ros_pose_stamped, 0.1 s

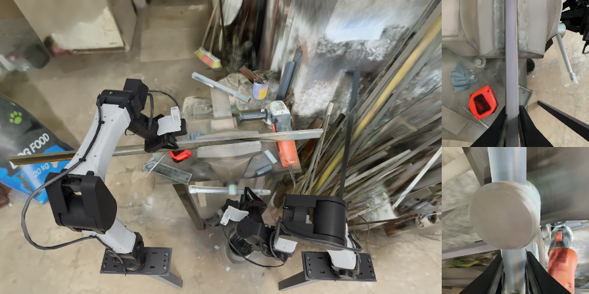R 220 -30 31, 95 20 -22, 28 -33 90, 21. L 303 197 201, 6 -54 -84, -99 -13 1, 10. Camera -120 39 892, 52 2 -86, 3 -100 -1
right_pose: {position: {x: 0.2198, y: -0.0304, z: 0.0306}, orientation: {x: 0.601, y: 0.501, z: 0.551, w: 0.291}}
right_gripper: {position: 0.0214}
left_pose: {position: {x: 0.3032, y: 0.1974, z: 0.2005}, orientation: {x: 0.721, y: -0.631, z: 0.212, w: 0.192}}
left_gripper: {position: 0.0104}

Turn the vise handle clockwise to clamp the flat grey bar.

right_pose: {position: {x: 0.2211, y: -0.0201, z: 0.0193}, orientation: {x: 0.660, y: 0.406, z: 0.592, w: 0.220}}
right_gripper: {position: 0.0000}
left_gripper: {position: 0.0000}
